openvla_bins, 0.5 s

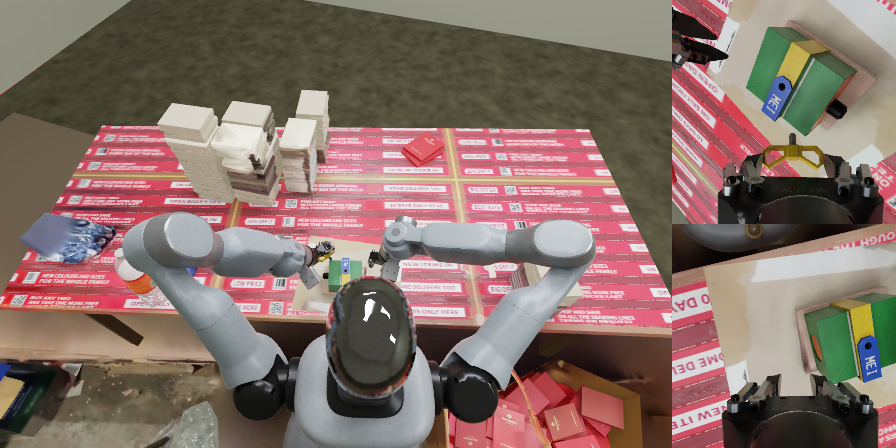R 132 144 1216, -13 34 93, -95 -32 -1, 34. L -34 100 1223, 33 4 94, -75 62 23, 66. Camera 1192, -2 -56 -83

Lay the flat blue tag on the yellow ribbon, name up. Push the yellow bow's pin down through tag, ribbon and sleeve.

128 128 128 128 128 128 86 139 132 120 172 149 184 139
